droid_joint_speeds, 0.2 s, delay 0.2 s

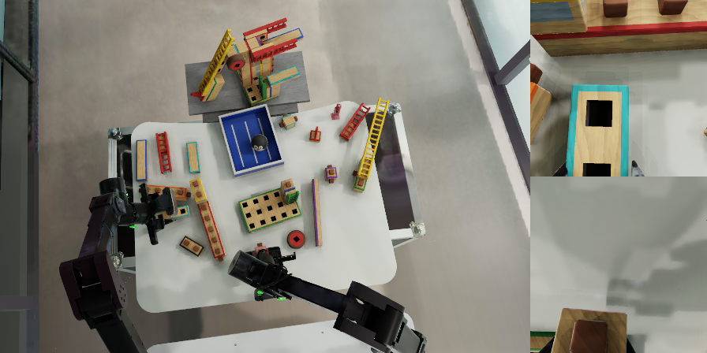R joints 55 119 70 -23 22 -129, 285 16 36, 45 2 -89, -6 100 -1, 31. L joints 8 131 88 -47 38 91, 423 255 25, 6 -61 -79, -99 -12 2, 31. Camera 150 25 1200, 29 -4 -96, -13 -99 0

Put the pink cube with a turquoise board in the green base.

[-0.98, -0.14, -0.43, 1.24, -1.55, -0.21, 0.84, -0.22, -0.30, -0.22, -0.35, 0.57, -0.79, 0.84]
